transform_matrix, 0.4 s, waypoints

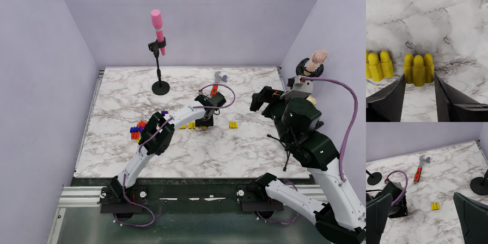R 242 -251 403, 99 -4 -15, -7 -98 -18, 87. L 345 -70 32, 39 -2 -92, -1 -100 2, 38. Camera -174 46 947, 51 -1 -86, -1 -100 0
right matrix: 0.142 -0.069 0.987 0.242 -0.189 -0.981 -0.042 -0.251 0.972 -0.180 -0.152 0.403; gripper: 0.087
left matrix: 0.922 -0.006 0.386 0.345 0.002 -1.000 -0.019 -0.070 0.386 0.018 -0.922 0.032; gripper: 0.038

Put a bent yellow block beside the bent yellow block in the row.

right matrix: 0.141 -0.070 0.988 0.242 -0.189 -0.981 -0.042 -0.251 0.972 -0.181 -0.151 0.403
left matrix: 0.910 0.009 0.413 0.347 0.007 -1.000 0.008 -0.070 0.413 -0.005 -0.911 0.024; gripper: 0.021
